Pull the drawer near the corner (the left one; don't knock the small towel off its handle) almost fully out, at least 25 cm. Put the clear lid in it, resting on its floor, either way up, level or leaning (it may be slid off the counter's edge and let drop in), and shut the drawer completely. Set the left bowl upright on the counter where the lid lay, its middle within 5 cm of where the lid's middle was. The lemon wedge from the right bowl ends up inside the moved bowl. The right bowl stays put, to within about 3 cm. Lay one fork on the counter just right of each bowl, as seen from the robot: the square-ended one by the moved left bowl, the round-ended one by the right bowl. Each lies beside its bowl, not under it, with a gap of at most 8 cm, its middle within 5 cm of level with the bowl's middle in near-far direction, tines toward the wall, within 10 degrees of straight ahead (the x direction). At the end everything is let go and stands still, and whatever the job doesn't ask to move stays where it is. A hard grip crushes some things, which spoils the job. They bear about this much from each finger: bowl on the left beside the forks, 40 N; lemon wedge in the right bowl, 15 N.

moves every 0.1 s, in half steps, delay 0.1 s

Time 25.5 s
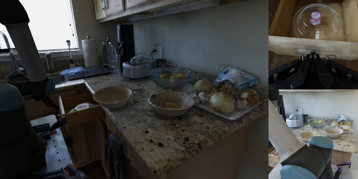C521 R376610463552579531553498415001

R606502571519524469499
R606502571519524469499
R606502571520524471499
R599502565513516478499
R594500560509512486499
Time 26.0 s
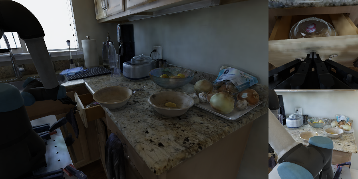C521 R401611480574560530537500407001

R583500552504508491499
R576500548504508491499
R563500540504506493499
R556500534504504493499
R544500525503504496499
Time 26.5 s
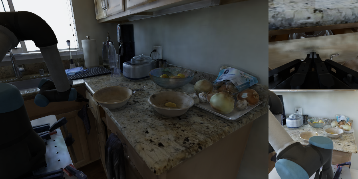C521 R414611489579555528533500406001

R536500522501504496499
R525498515
R520500512
R511500504
R505500503
